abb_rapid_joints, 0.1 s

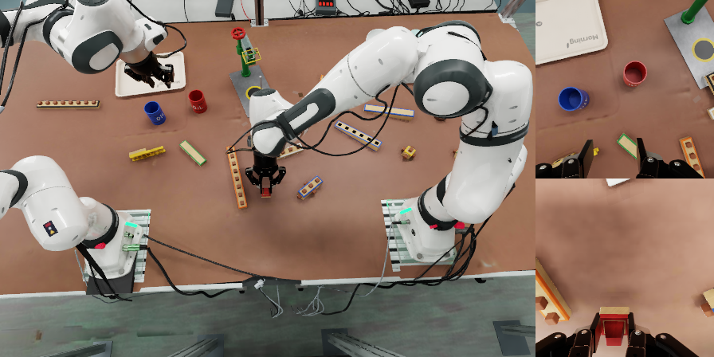R joints 44 30 24 -118 21 133 51, 116 5 52, -49 2 -87, -3 -100 0, 31. L joints -56 -28 26 -146 21 129 -38, 397 319 289, 21 -4 -98, -11 -99 2, 49. Camera -257 11 1030, 39 -1 -92, -5 -100 -1
T_ROB_R: MoveAbsJ [44.0,30.5,23.9,-118.3,21.3,132.9,51.2], vmax, fine, tool0;
T_ROB_R: g_MoveTo 30.6;
T_ROB_L: MoveAbsJ [-56.2,-27.8,26.1,-145.8,20.6,128.7,-37.6], vmax, fine, tool0;
T_ROB_L: g_MoveTo 49.1;

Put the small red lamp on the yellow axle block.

T_ROB_R: MoveAbsJ [41.0,24.4,25.0,-124.3,24.4,132.5,49.7], vmax, fine, tool0;
T_ROB_R: g_MoveTo 0.4;
T_ROB_L: MoveAbsJ [-59.0,-29.3,23.7,-149.4,19.8,131.8,-39.2], vmax, fine, tool0;
T_ROB_L: g_MoveTo 49.2;
